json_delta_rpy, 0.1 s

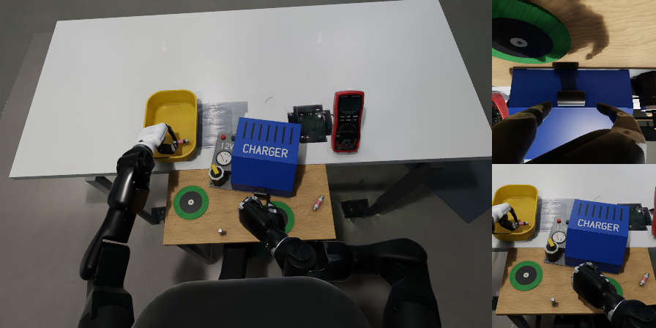R 392 -12 65, 80 -14 -58, 17 98 0, 48, tips -5 80 170, -6 148 178, -16 96 119, -34 97 119, -51 98 109. L 598 232 34, 15 -34 -93, 97 22 8, 11, tips -13 99 168, -14 139 175, 1 103 121, 22 107 121, 38 109 117. Camera 154 -11 853, 40 3 -91, -2 -100 -5

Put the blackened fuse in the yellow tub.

{"right": {"position": {"x": -0.4, "y": 0.0, "z": -0.1}, "grip": 0.57}, "left": {"position": {"x": 0.4, "y": -0.2, "z": -4.2}, "rotation": {"roll": -0.2, "pitch": 0.1, "yaw": -0.1}, "grip": 0.00}}
